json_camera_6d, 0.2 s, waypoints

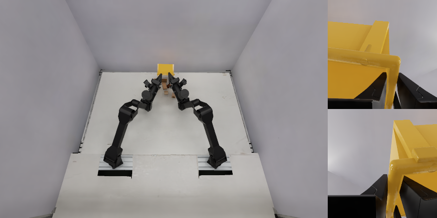R 38 -242 1038, -43 -90 3, 0 3 100, 9. L -20 -234 1039, 43 -90 3, 2 -3 -100, 9. Camera 987, 1 -48 -87
{"right": {"position": [0.038, -0.242, 1.038], "rotation": [0.903, -0.429, 0.012, 0.001, 0.030, 1.000], "gripper": 0.009}, "left": {"position": [-0.020, -0.234, 1.039], "rotation": [-0.902, -0.432, -0.004, 0.017, -0.027, -0.999], "gripper": 0.009}}

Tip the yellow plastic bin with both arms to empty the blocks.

{"right": {"position": [0.039, -0.253, 1.025], "rotation": [0.901, -0.434, 0.017, 0.001, 0.042, 0.999], "gripper": 0.000}, "left": {"position": [-0.019, -0.245, 1.025], "rotation": [-0.900, -0.435, 0.028, 0.025, -0.115, -0.993], "gripper": 0.000}}
